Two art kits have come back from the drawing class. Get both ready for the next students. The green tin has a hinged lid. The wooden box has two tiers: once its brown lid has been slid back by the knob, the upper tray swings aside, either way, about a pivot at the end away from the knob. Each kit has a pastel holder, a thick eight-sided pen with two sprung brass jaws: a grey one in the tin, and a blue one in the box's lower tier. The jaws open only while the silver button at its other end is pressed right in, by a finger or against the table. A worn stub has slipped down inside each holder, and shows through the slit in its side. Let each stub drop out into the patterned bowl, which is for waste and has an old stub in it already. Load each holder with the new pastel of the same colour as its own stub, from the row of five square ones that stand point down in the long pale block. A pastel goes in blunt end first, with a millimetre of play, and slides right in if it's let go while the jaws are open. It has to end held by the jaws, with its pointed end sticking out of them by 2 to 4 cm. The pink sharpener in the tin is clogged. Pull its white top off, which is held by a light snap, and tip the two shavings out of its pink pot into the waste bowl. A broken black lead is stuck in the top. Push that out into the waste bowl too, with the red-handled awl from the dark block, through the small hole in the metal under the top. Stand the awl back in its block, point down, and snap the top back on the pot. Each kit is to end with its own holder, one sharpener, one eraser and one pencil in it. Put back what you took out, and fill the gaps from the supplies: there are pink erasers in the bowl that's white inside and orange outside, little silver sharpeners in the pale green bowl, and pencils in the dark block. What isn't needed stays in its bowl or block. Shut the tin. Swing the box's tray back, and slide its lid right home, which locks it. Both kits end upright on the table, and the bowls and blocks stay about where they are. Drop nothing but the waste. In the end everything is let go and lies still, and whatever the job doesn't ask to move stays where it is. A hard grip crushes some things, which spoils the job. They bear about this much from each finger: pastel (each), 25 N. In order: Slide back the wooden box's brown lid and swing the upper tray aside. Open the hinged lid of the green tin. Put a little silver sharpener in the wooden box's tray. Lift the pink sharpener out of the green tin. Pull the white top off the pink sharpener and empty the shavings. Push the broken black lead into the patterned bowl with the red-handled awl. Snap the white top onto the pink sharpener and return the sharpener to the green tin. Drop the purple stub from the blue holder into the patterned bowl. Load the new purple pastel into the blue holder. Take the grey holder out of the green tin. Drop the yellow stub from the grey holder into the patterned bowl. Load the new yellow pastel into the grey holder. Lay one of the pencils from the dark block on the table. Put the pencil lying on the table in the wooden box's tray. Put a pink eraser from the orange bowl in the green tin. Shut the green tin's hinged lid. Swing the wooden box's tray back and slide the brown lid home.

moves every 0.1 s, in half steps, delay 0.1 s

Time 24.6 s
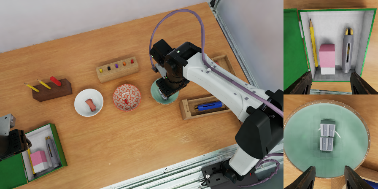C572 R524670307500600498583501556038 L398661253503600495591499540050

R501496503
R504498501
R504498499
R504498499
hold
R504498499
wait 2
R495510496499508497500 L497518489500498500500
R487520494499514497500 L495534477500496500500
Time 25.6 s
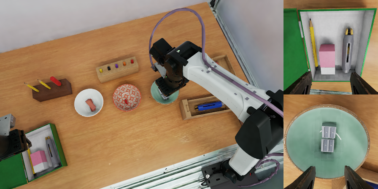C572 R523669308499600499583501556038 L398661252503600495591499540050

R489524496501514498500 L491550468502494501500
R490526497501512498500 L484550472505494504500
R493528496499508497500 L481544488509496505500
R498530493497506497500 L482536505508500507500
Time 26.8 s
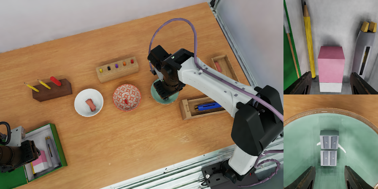C572 R522679308500600498586501552038 L398677245503600495590499544050

R501536492 L492544506
R503534490 L489536509
R504532489 L489528509
R504532489 L492528506
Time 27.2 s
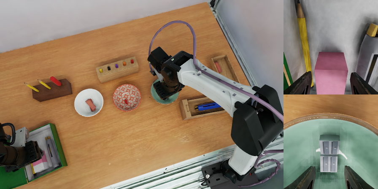C572 R522681308499600500586501552038 L398682245503600495590499544050

R504534487 L493528502
R507536485 L496530499
R507536485 L496528499
R504530487 L496524501
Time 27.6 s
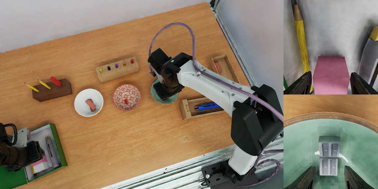C572 R522682308499600500586501552038 L398684245503600496590499544050

R504526489 L493518502
R504524489 L492514504
R504522487 L493514502
R506522487 L494514500
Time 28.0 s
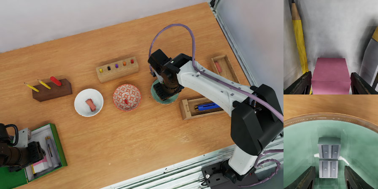C572 R522683308498600500586501552038 L398685245503600496590499544050

R506522487497502497500 L494514500
R504520489 L496512501
R502512492 L496506501
R498504499
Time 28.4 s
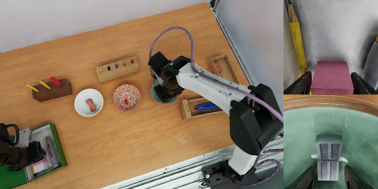C572 R522686306500600499586501551038 L398687245503600495590499543050

hold
hold
hold
hold
R503500499499500497477 L500500500500498500476
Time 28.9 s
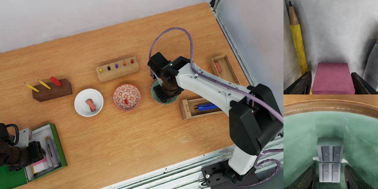C572 R522686306499600499586501551038 L398687245503600495590499543050

R503500499499500497477 L500500500500498500476
R503500499499500497485 L499500502500498500485
R503500499501500498493 L500500500500498500491
R503500499501500498493 L500500500500498500491
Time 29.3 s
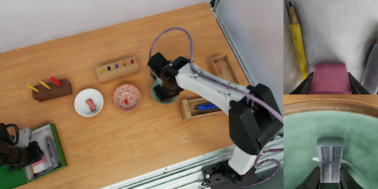C572 R522686306500600499586501551023 L398687245503600495590499543036

R503500499498500499493 L499498502500498500491
R503486499 L499484502
R501472498 L499472502
R501440498 L499438502
R499410502 L500408500
R515386511503502503490 L509388505506496500490
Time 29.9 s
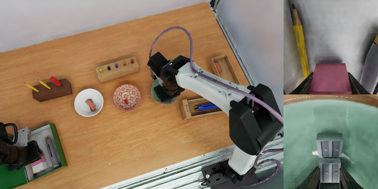C572 R523684306501600497586500551023 L397685246503600495590499543036

R534372513505504504490 L523380505511494497490
R579368517505508504490 L566392530535482488490
R612362525505510504490 L606408557555472480490
R638372534507512504490 L636422579569470463490
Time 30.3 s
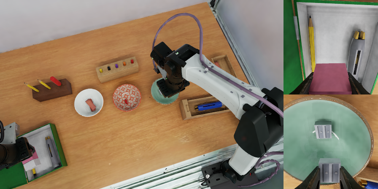C572 R527671307502600496588500548023 L399670250502600505588495547036

R645386532507508504490 L646434595577472449490
R649410527505506504490 L639442610581474438490
R649426527505504504490 L638444620584476435490
R652446530507502504490 L643436630579490424490
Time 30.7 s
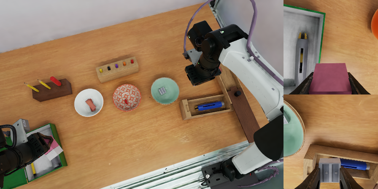C572 R550659314501600495593501537023 L419664260519591537578464551036

R652458532510502503490 L647426637575502417490
R647480532510500503490 L644418641572514412490
R643498533511500504490 L648422636569522411490
R602512529512496502490 L655428627556540411490
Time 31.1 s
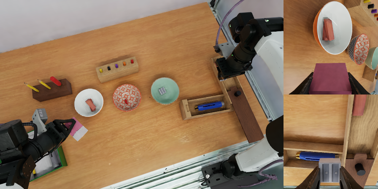C572 R575658318500600494596502528023 L440662277546566560556426538036

R565526527512492502490 L656420623548554415490
R531530521508490501490 L654414621545566418490
R513528519508490502490 L652404614546572422490
R511514518508492502490 L641402598542574436490
